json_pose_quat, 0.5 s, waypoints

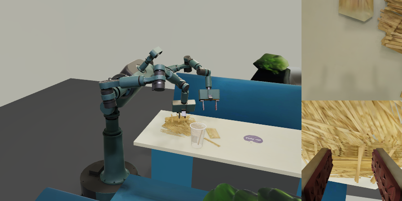R 605 -7 122, -13 42 -90, -94 -35 -3, 31. L 772 196 124, 17 -46 -87, -94 -34 0, 86. Base. Camera 930 -1700 865, -29 89 -34, 95 31 0
{"right": {"position": [0.605, -0.007, 0.122], "rotation": [0.138, -0.802, 0.554, 0.176], "gripper": 0.031}, "left": {"position": [0.772, 0.196, 0.124], "rotation": [0.148, 0.792, -0.555, 0.208], "gripper": 0.086}, "base": [0.000, 0.000, 0.000]}

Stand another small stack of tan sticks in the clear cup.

{"right": {"position": [0.581, 0.019, 0.100], "rotation": [0.177, -0.776, 0.554, 0.245], "gripper": 0.030}}
